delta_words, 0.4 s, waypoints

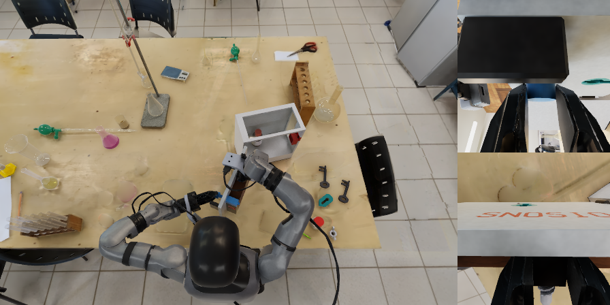R 40 813 307, -23 97 9, 39 1 92, 24. L -56 814 239, 95 0 32, 0 100 1, 22. Camera 1024, -1 90 44, 100 1 0

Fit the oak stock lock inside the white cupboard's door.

R right 0 tipaway 0 close 24 L right 10 down 1 near 4 tipaway 0 close 12
